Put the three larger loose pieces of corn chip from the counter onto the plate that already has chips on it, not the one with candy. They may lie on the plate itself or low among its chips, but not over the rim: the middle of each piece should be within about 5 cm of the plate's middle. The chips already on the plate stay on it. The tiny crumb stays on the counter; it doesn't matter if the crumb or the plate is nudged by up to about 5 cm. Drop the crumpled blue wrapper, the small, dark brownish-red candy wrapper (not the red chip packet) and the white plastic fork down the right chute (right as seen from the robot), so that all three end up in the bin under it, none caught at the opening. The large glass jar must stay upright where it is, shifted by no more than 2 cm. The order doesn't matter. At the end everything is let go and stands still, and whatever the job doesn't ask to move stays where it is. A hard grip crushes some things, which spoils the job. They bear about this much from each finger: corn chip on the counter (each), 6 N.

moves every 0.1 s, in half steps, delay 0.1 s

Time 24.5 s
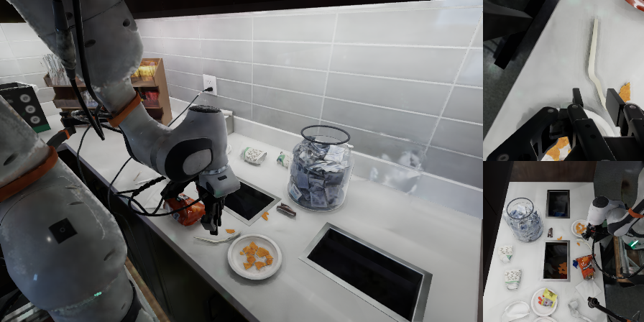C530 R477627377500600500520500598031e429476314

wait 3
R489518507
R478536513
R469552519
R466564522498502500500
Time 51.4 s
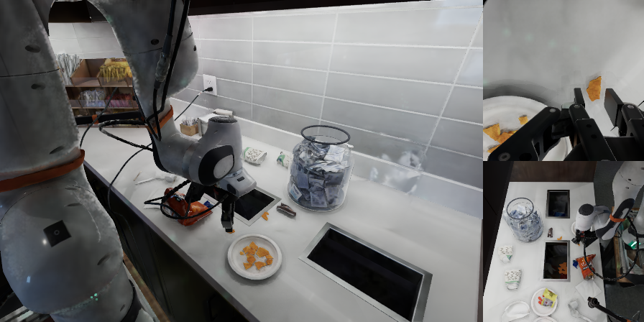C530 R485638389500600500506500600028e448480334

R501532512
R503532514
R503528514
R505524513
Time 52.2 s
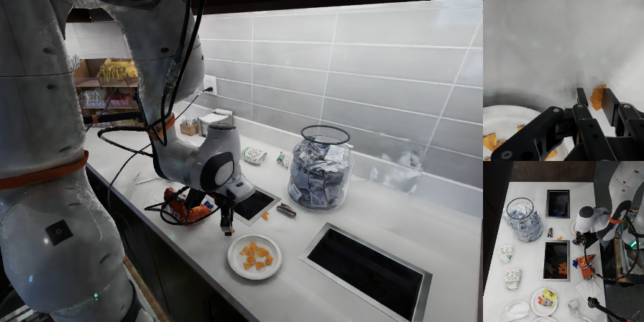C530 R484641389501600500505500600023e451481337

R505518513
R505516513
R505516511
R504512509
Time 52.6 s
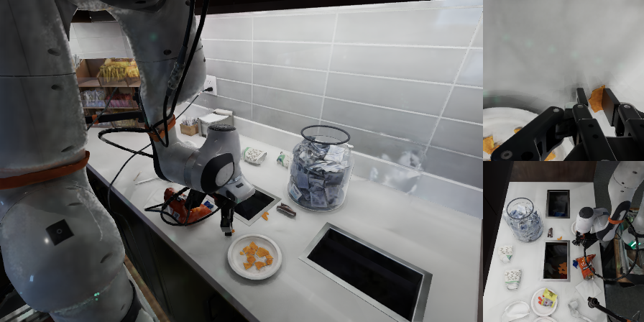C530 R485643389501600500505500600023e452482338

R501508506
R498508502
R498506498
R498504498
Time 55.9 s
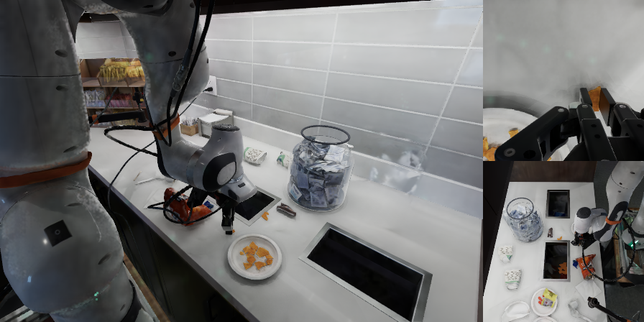C530 R484643390498600499506501600016e453482339

R509456504505500495500
R513462503505500493500
R513470501505500493500
R513474501505500493500
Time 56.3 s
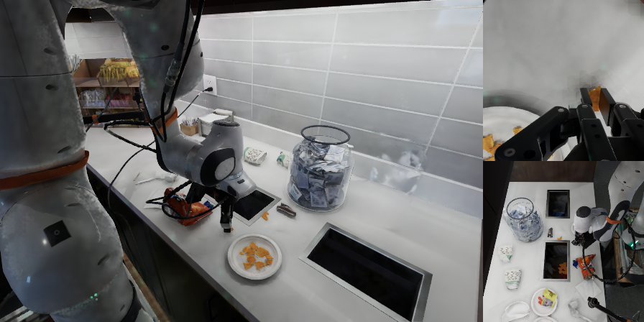C530 R484640390497600498505502600016e451481337

R513474501505500493500
R511476502505500493500
R508482500503500495500
R504488499
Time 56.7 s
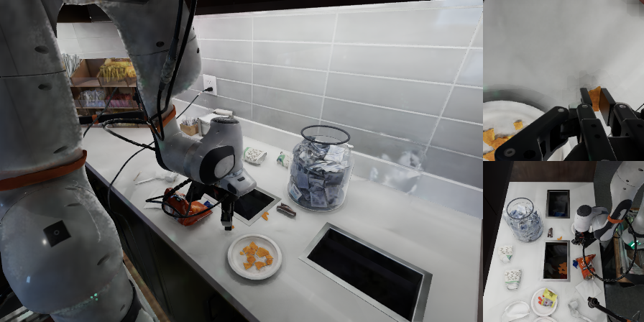C530 R485638390499600499506501600016e449480335

R502496500
hold
R502506502
R502506502
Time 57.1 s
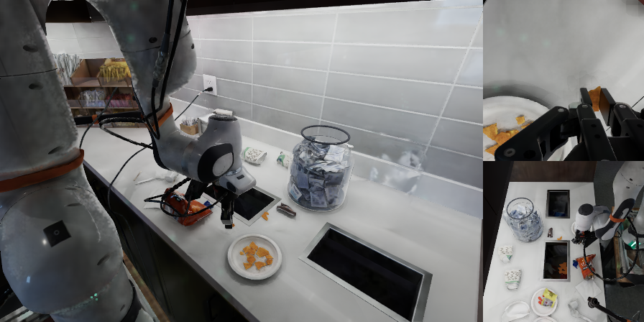C530 R485636390500600500505500600016e447480333

R502506502
R502506502
R500506502
R500506502
R500506502
R501504504
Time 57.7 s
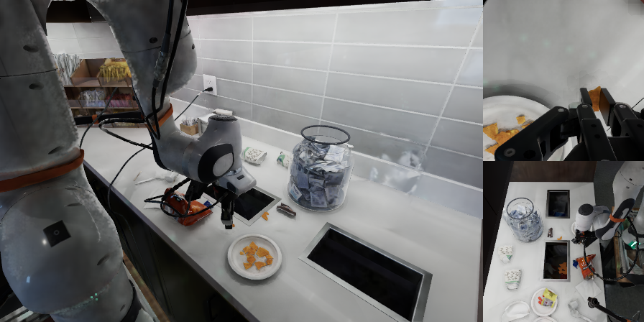C530 R485637390500600500505500600016e447480333

R501504506
R501502506
R504500507
R503500505
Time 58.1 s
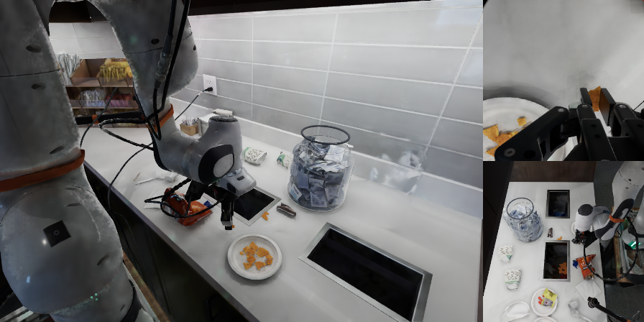C530 R485637390500600499505501600016e448480334

R508476490502492500500
R515454474502484500500
R527450447502474500500
R534448423500468500500
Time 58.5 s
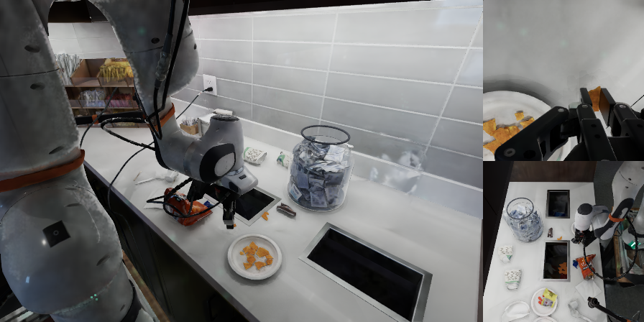C530 R487636390500600500502500600016e447480333

R529458418500470500500
R524472408500468502500
R521484409502468502500
R512490428502474502500
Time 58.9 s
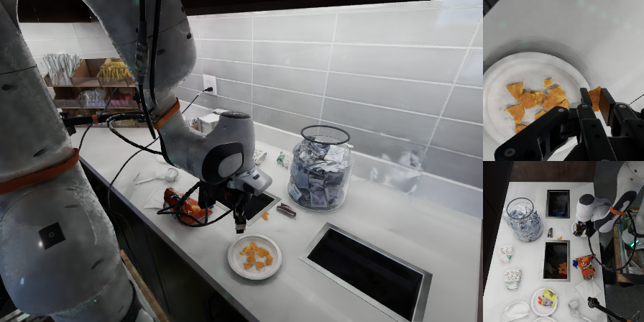C530 R494632380501600499487501599016e444478327

R508502437502476502500
R505508450502478502500
R505512458504480501500
R505518466504484499500
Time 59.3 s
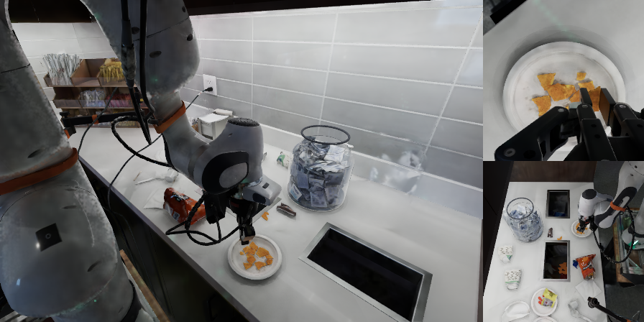C530 R497633371500600499477501597016e445477324

R503524475504488499500
R500526480502490500500
R498524484502492502500
R497524486502494502500
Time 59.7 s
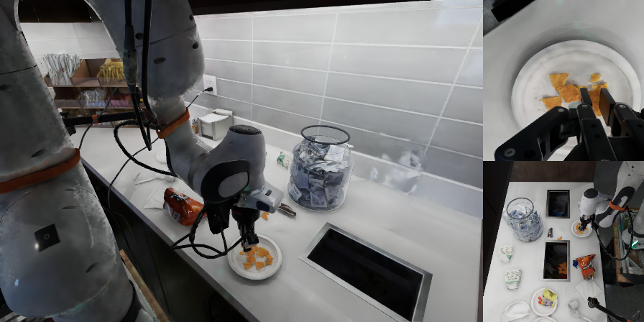C530 R498636368500600499473501596016e447478325

R498522490
R498520492
R499516494
R499510494
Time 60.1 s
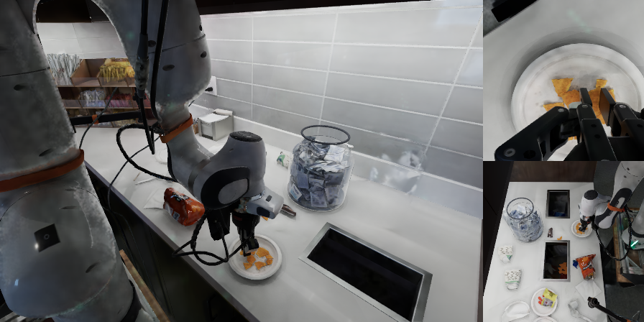C530 R498639367500600499471501596016e450479328

R501506496502496500509
R501502496502496500509
R501500496502498500507
hold
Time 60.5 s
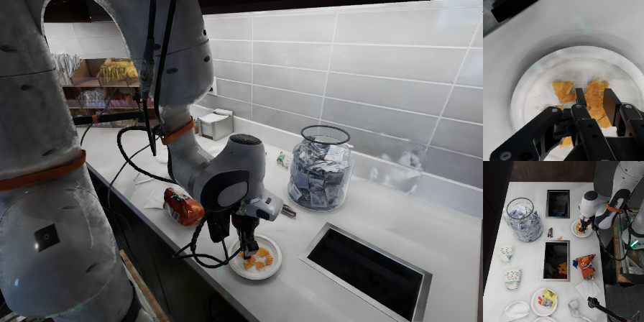C530 R498640367500600499471501596025e451479329

hold
hold
hold
hold
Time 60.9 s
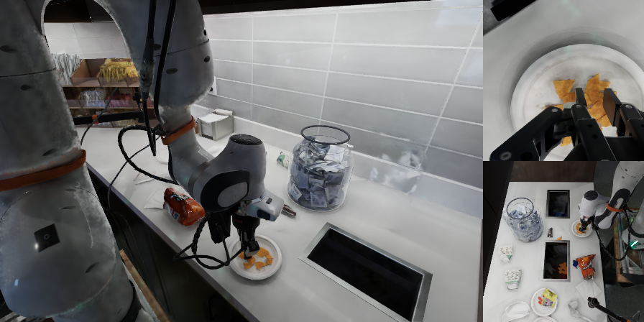C530 R498640366500600500471500596025e451479329

R498500498
R496500499
hold
hold
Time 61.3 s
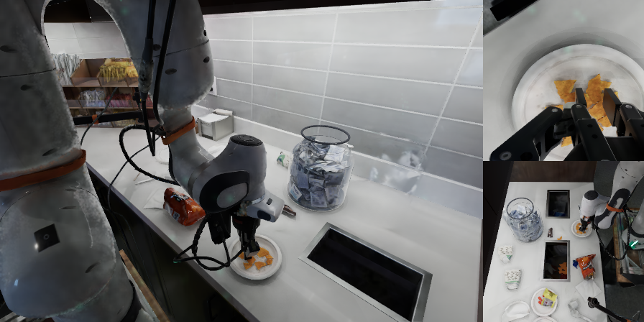C530 R498640366500600500471500596025e451479329

hold
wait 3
R502472510500490500500
R506446517500480500500
R515432538500466500518
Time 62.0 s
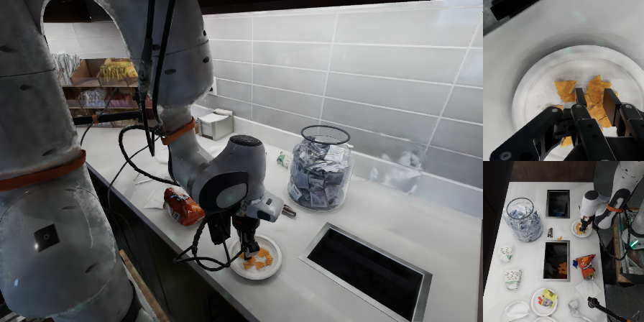C530 R498640366500600500469500595025e450479328

R521422557500456500518
R527432574500448500515
R529448584498446500505
R530468588497446503500
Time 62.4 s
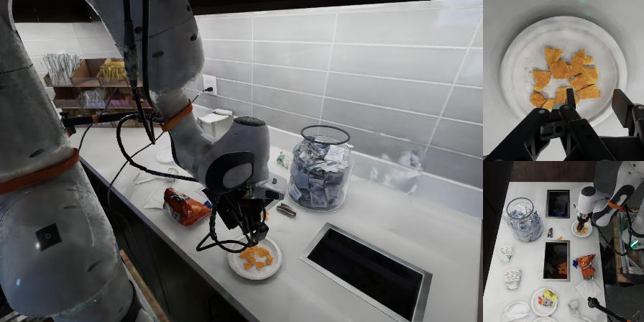C530 R502631374501600502449499586044e445478325

R532482589497444503500
R537496592495444503500
R540506594495444503500
R540516596493446504500
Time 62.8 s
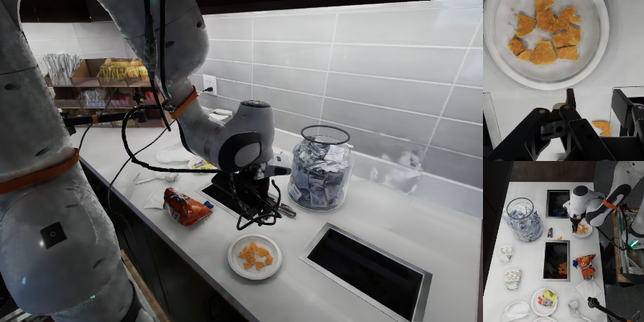C530 R506626386502600503428499569043e447478327

R542520595493446504500
R532520569493460504500
R532524560493462504500
R530524553492464502500
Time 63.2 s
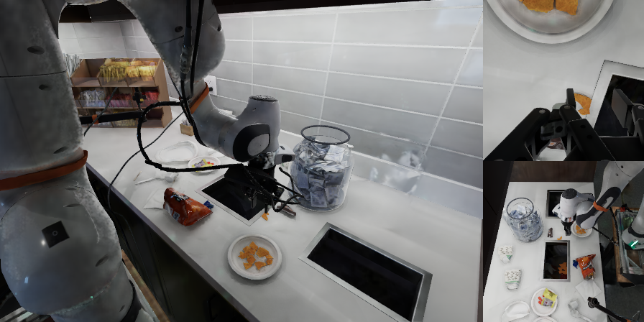C530 R510627398501600503413499550043e453481334

R528524553492466502500
R524520542492474502500
R520524532494478501500
R518526525494482499500
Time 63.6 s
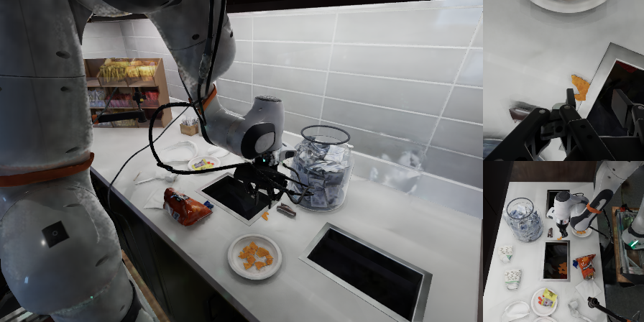C530 R513629405500600503407499537043e457484339

R517528519494484499500
R515526519494486499500
R515526519494486499500
R517524519496488499500
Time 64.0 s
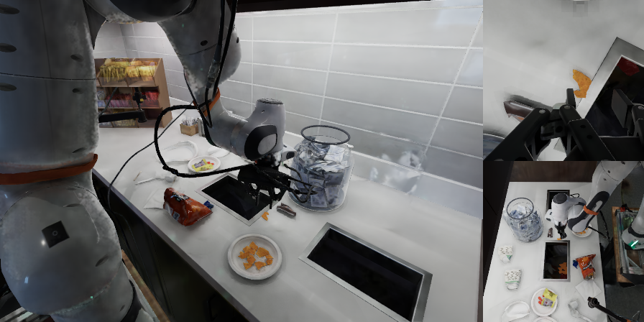C530 R514631407499600502405499531043e459486342

R517524519496488499500
R516522517496490499500
R514518515496492499500
R513514511496494499500
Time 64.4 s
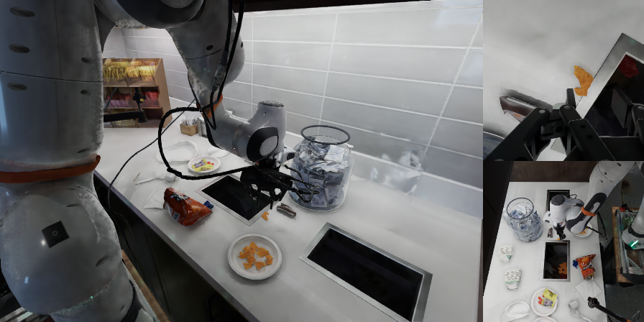C530 R514633409499600502404498527043e461487343

R512512508495494497500
R512510506495496497500
R512508506495496497500
R512508506
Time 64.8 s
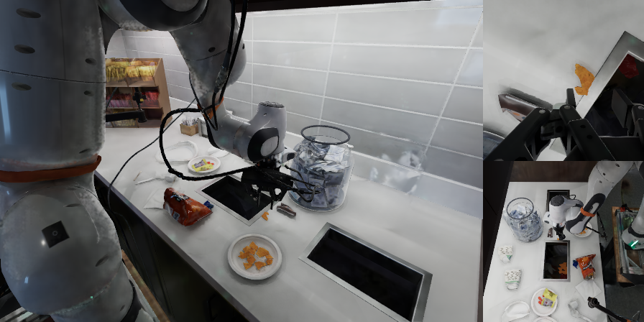C530 R515634409499600501403499525043e462488344

R509508504
R505506503
R502504500
hold
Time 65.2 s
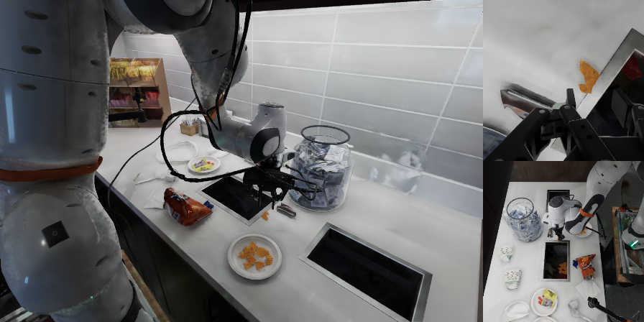C530 R516635410500600501403500524043e463489345

hold
R499496496
R500496498
R500496498
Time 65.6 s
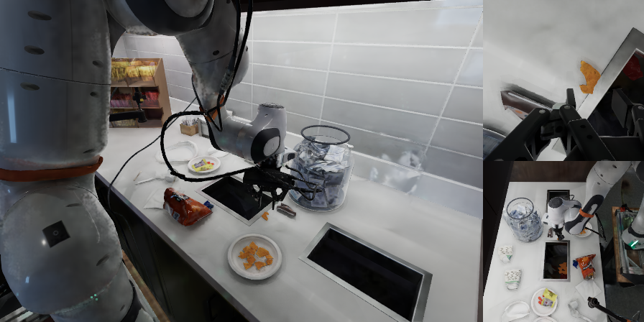C530 R516636410500600500403500525043e463489346

hold
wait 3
R496510493503498503493
R497520486504498507493
R496524484504496507495
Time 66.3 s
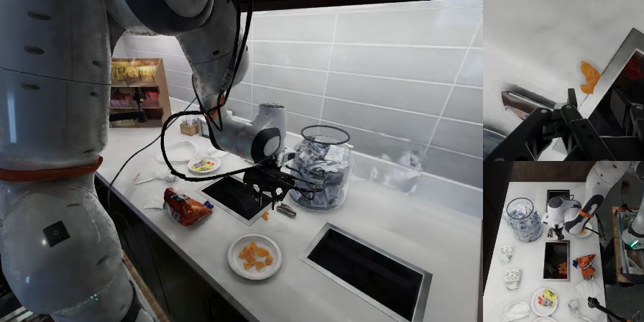C530 R516636410500600500403500525038e463489346

R495532485504496509500
R493532489504496509500
R492532494506496509500
R494526499506496507500
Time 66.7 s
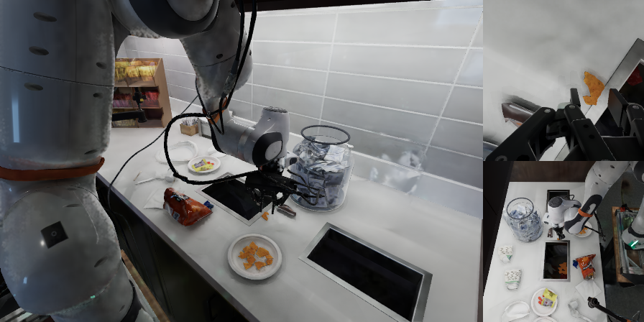C530 R516638407498600499403498524036e465490346

R495524503508496506500
R495524505507496505500
R498522509507498505500
R500520508509498502500
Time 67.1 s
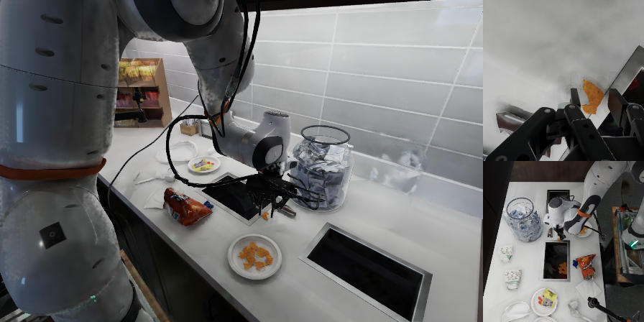C530 R515641406496600498403496523036e466491347

R500516510509498502495
R502514510509498502495
R500514510509498502500
R500514510509498502500
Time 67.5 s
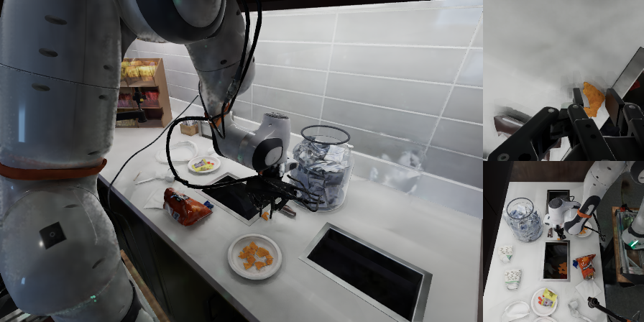C530 R515642406496600498403496523030e467491347

R501514506507498503500
R500510502
R498506502
R499502504
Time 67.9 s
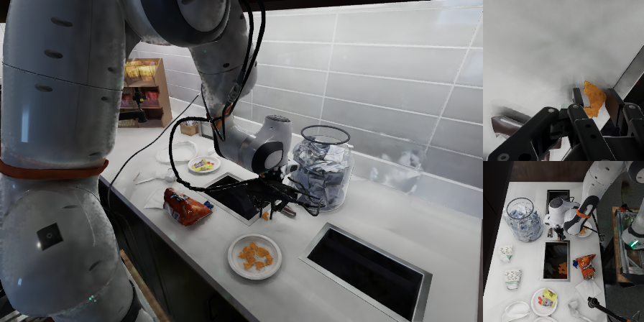C530 R515643407495600500403495523030e468492347

R499502504
R498502502
hold
hold
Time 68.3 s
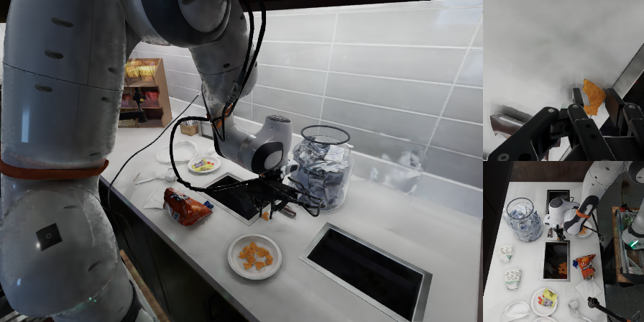C530 R515643407494600501403494522030e468492347

hold
hold
R500500500
R500498500
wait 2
R500498500500500500493
R500498500500500500493
hold
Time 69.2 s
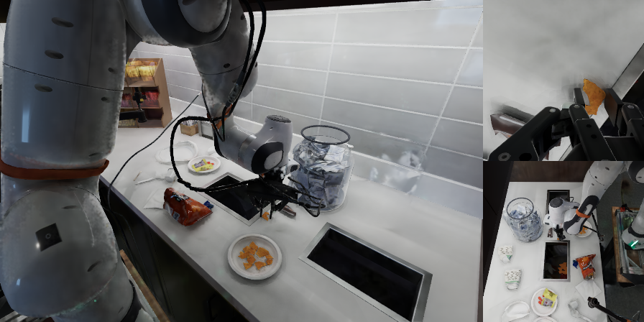C530 R516643408494600502403494522026e468492347

hold
hold
hold
hold
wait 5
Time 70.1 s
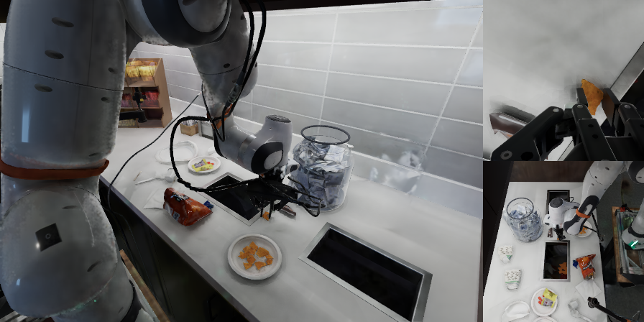C530 R515643408494600502403494522023e468492347

R501492496
R501486496
R501468496
R501450496
R499452496
R499458496
R497472495
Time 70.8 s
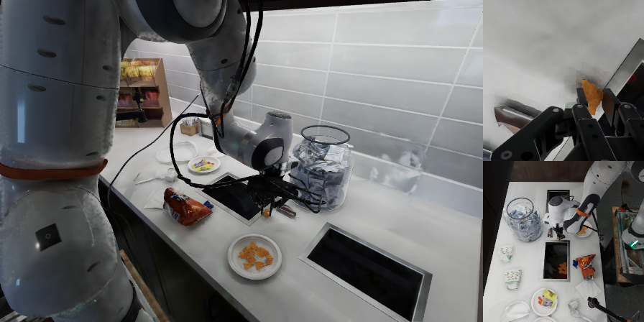C530 R516640408495600502403494522023e467491346

R496482493
R496488491
R496488491
R496488493
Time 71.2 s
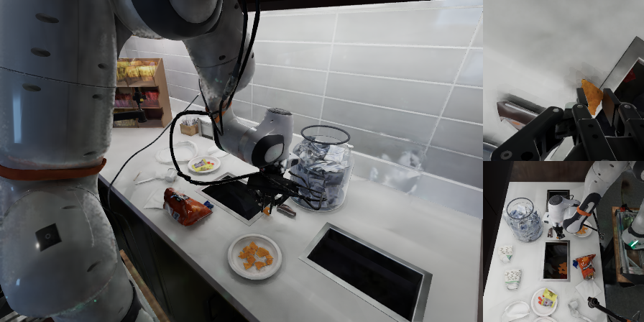C530 R516638408494600502403494522023e466490345

R497490495
R497492497
R498496498
hold
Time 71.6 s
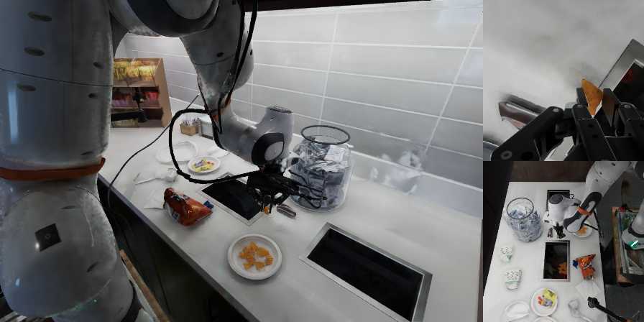C530 R515637408494600502403494522023e465489344

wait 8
R498478484500506498500
R496454466500512498500
R492450438499518496500
R487450413497522497500
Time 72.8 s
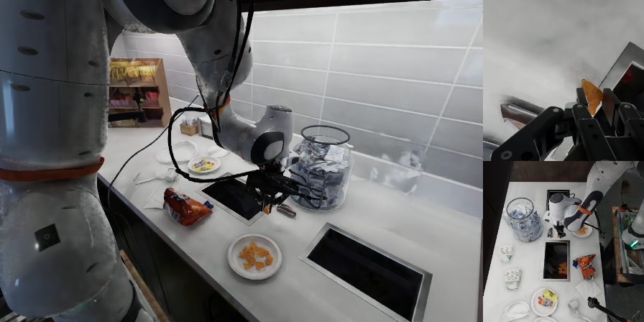C530 R515635406494600502403494524023e463487342

R482458402497524495500
R476470395497526495500
R476478395499526494500
R478486400499524494500
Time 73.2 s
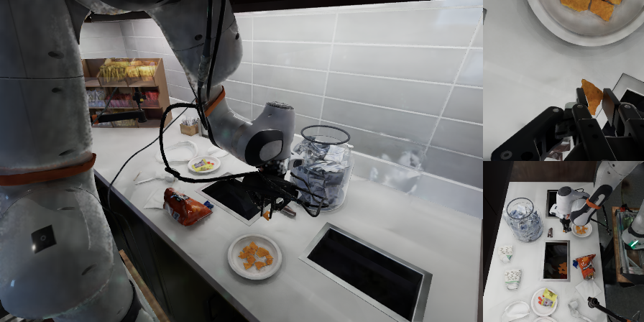C530 R514630393495600501406495533023e457483335

R480494404500526492500
R483500405500526492500
R487502425500522492500
R489510435500520492500
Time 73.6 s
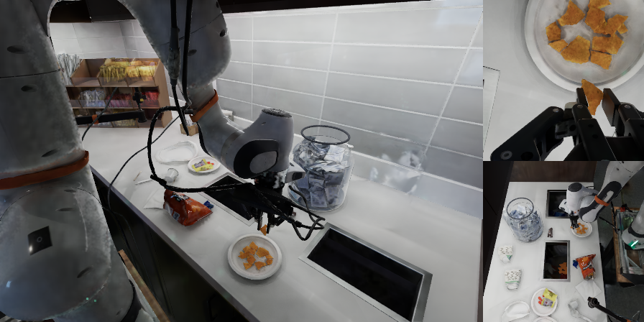C530 R511630378496600500410496543023e452480329

R492516446500518492500
R496518454500516492500
R498522466501512494500
R503522475501510494500
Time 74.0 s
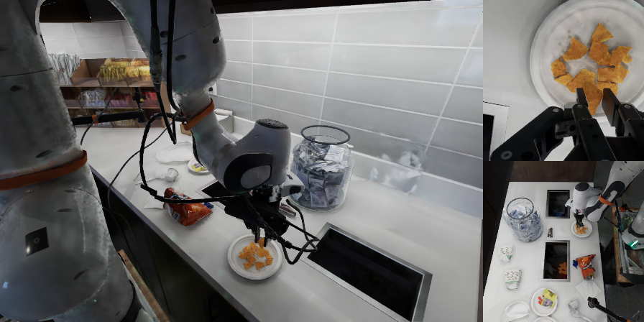C530 R509633370497600500413497549023e451479327

R505522485501508494500
R506522490501508494500
R507520494499506496500
R510520498499504496500
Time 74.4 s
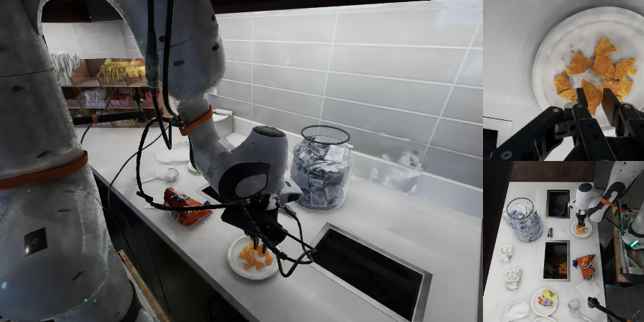C530 R508636367498600500414498551023e452479327

R510522500
R512524499501504496500
R512522499
R511520502
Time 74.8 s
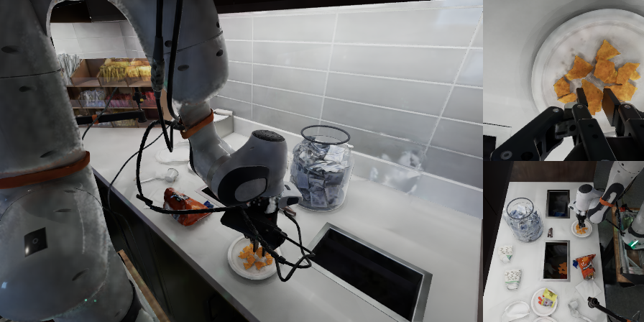C530 R508638366498600500414498552023e454480329

R511514502499504496509
R511510504499502496509
R511506504501502496506
R512506506
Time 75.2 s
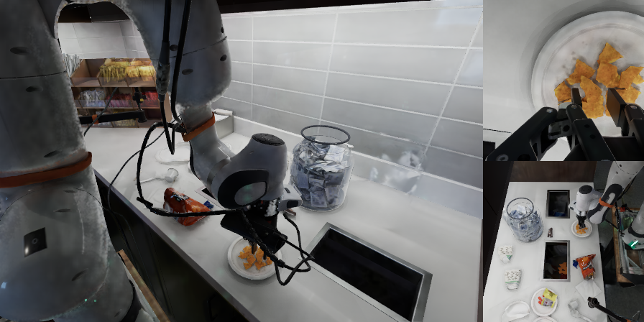C530 R508639366498600500415498552033e455481330

R512506506
R509506502
R505504503
R503502503
